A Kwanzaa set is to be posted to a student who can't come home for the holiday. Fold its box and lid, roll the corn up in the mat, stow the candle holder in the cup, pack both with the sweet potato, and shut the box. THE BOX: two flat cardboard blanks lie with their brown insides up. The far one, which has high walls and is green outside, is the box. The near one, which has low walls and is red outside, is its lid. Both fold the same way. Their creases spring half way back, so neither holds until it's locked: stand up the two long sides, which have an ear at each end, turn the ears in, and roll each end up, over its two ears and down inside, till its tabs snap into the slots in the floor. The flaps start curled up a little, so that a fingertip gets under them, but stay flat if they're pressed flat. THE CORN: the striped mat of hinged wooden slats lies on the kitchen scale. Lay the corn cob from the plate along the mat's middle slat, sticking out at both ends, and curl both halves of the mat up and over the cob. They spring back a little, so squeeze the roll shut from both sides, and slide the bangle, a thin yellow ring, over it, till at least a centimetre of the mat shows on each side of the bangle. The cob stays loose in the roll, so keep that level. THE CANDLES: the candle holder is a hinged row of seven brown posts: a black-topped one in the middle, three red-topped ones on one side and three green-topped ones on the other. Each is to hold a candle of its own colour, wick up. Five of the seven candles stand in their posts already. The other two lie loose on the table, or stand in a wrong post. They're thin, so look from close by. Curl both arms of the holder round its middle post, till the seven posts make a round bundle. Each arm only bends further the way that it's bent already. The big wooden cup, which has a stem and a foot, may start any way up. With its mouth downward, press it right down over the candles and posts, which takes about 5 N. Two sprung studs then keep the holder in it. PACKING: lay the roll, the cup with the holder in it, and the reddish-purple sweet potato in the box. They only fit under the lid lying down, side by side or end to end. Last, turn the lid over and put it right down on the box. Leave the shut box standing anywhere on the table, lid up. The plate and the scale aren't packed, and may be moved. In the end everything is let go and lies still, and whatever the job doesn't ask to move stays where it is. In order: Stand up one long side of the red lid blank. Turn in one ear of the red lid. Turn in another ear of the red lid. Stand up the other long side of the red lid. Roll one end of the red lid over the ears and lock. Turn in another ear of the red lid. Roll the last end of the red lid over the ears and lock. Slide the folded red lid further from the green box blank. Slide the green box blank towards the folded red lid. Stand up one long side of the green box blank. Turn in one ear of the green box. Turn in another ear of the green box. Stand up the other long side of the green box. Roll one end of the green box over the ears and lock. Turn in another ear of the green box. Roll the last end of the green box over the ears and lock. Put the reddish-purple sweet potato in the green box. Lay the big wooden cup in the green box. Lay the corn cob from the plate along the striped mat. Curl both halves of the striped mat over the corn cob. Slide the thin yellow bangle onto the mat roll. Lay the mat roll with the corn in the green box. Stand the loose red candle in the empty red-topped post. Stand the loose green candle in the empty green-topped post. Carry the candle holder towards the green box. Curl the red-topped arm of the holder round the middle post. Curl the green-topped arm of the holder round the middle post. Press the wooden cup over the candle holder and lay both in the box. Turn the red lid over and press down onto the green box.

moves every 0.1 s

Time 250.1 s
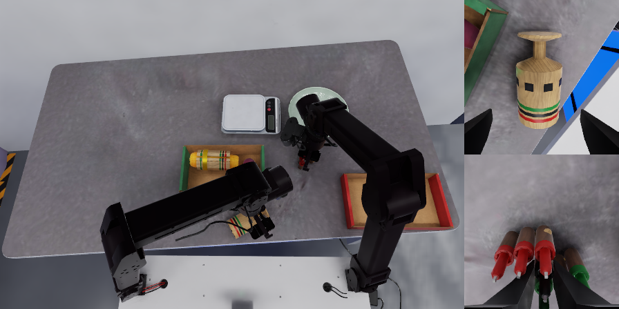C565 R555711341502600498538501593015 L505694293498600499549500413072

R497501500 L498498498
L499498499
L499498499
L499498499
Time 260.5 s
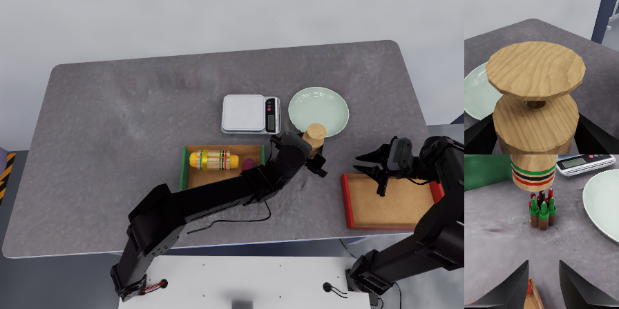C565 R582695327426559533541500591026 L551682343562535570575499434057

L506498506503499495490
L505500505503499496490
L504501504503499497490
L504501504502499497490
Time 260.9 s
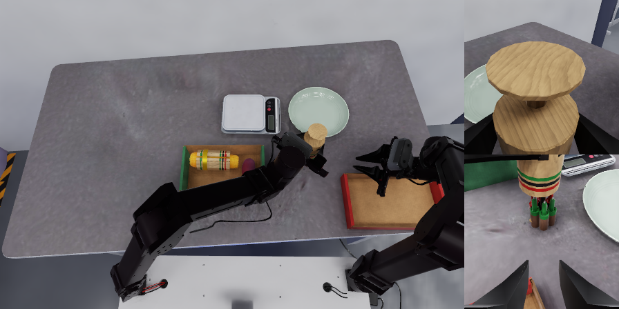C565 R582695327426559533542500591026 L552684343563533571575499434057

L503502504502499497490
L502500504502499497490
L502497503502499497490
L502497502
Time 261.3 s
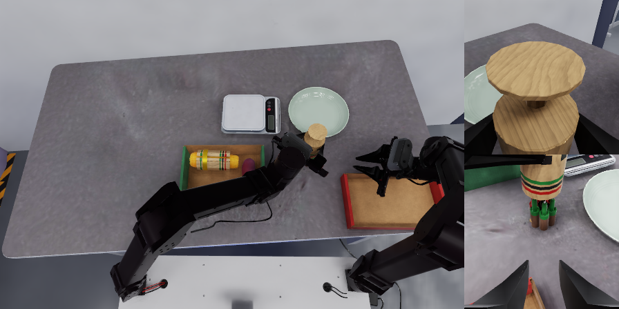C565 R582695327426559533542501591026 L553685344563531571575499434057

L501498502
L501497502
L501497502
L501498501
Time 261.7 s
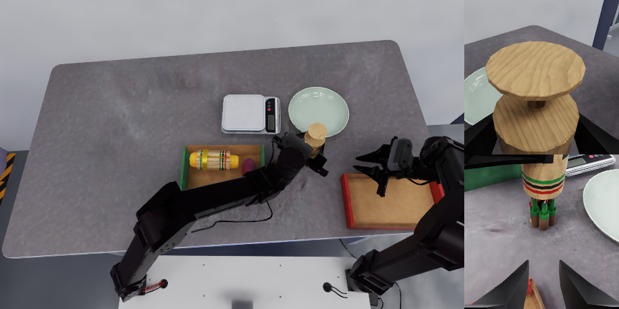C565 R582695327426559533542501591026 L553684344563530572576499435057

hold
hold
hold
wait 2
L500503500
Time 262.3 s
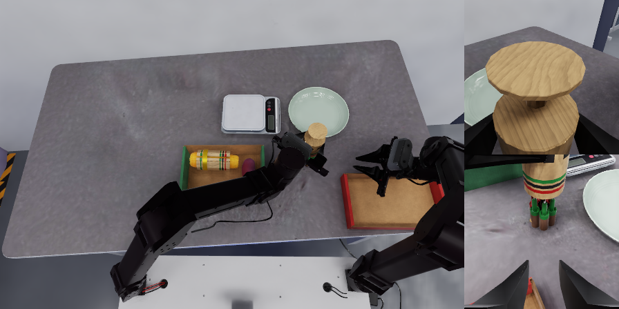C565 R582695327426559533542501591026 L553684345563530572576498435057

L500506499
L500507499
L500508499
L500508499
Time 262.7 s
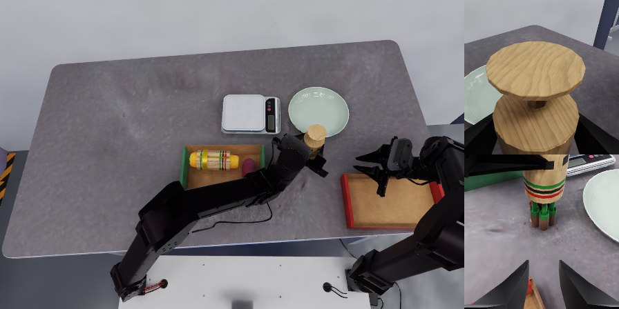C565 R582695327426559533542501591026 L553687344563529572576498435057

L500508499
L500507499
L500507499
L500507499
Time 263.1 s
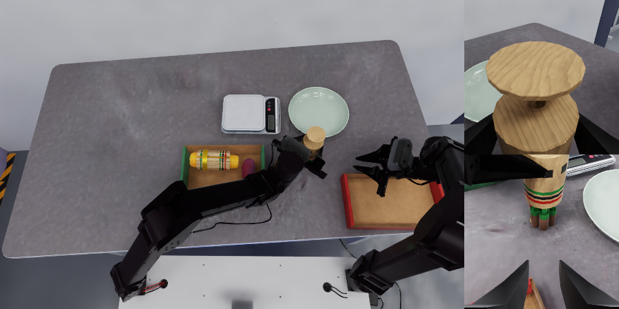C565 R582695327426559533542501591026 L553689344563529572576498435057

L500508500
L500508500
L500508500
L500508499
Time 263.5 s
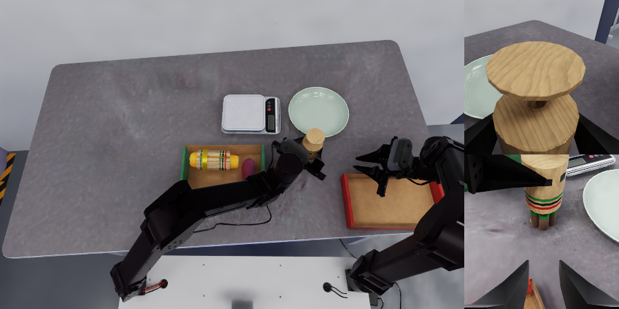C565 R582695327426559533542501591026 L553692344563529572576498435057

L500508499
L500507499
L500508500
L500508500
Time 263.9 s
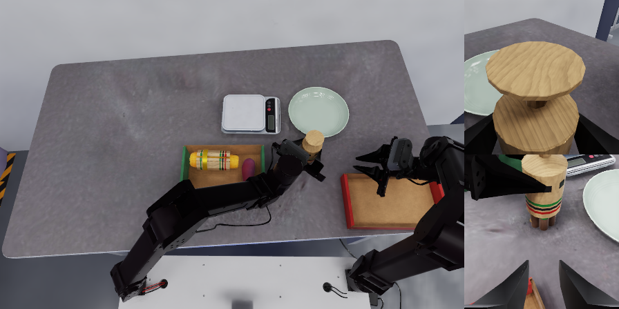C565 R582695327426559533542501591026 L553694344563529572576498435057

L500508499
L500508499
L500508500
L500508500
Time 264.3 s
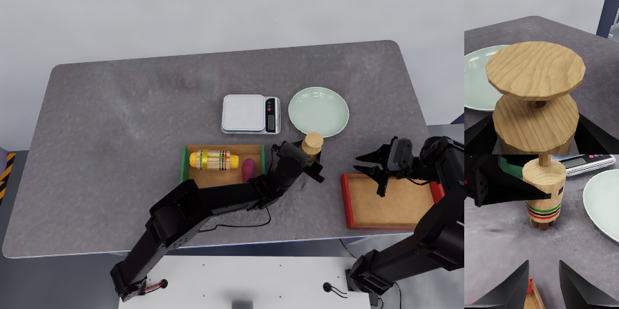C565 R582695327426559533542501591026 L553697344563529572576498435057

L500508499
L500508499
L500507499
L500508499
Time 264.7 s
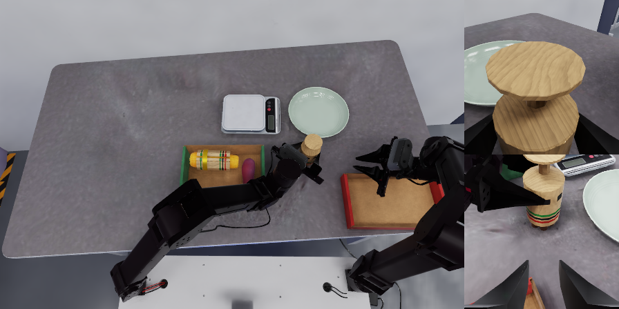C565 R582695327426559533542501591026 L553700344563529572576498435057

L500508499
L500508499
L500508499499501501490
L499508499498501502490
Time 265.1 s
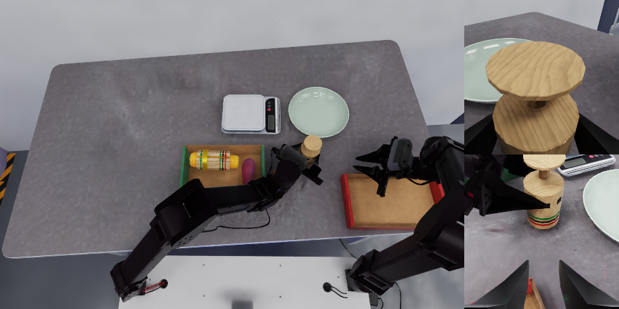C565 R582695327426559533542501591026 L553701344563529572576498435057

L498510499498501503490
L498513498498501504490
L497516498497500504490
L496518498497500505490
L496520497496501506490
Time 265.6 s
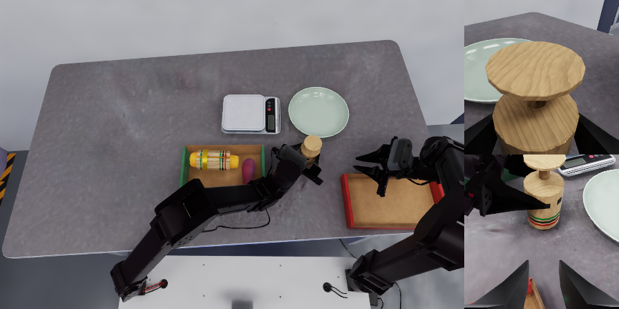C565 R582695327426559533542501591026 L553702344563529572576498435057

L495523497496501507490
L495525496495501507490
L494526496495500508490
L494527496495500508490
L493529496495501509490
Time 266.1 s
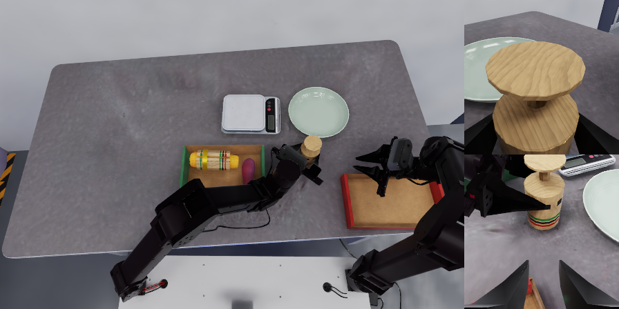C565 R582695327426559533542501591026 L553702344563529572576498435057

L493531495494501509490
L492532495494501510490
L492531495494500510490
L492529495495500509490
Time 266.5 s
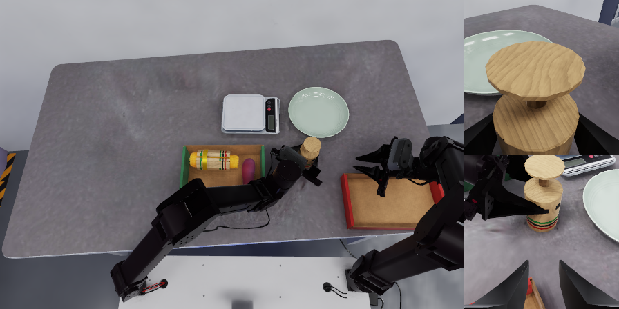C565 R582695327426559533542501591026 L553705344562532572576499435057

L491532494494500510490
L491534494494500510490
L490537494493500511490
L489539494493501512490
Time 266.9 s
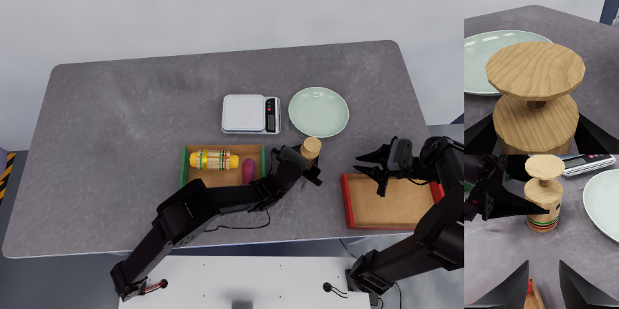C565 R582695327426559533542501591026 L553705344562532572576499435057

L489541493492501513490
L488541493492501513490
L488541493492501513490
L488541493493501512490
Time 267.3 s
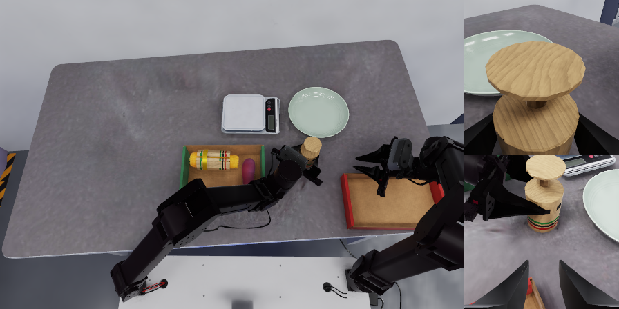C565 R582695327426559533542501591026 L553705344562532572576499435057

L488541493493501512490
L488540493493501512490
L488541492492501513490
L488541492492501513490
L488541492492501513490
R511501497494505497500 L490531494494501510490
